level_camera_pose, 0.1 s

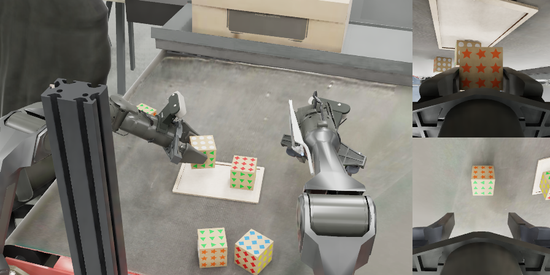R 243 743 929, 27 82 51, -89 1 45, 85. L -17 828 1087, 84 53 11, -12 -1 99, 56. Camera 913, 0 59 81, 100 0 0
R561686482527582551411501545085 L496707522584553511488499599056

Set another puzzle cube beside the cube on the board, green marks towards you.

R561686482527582551411501545086 L497702519588547506492503600014
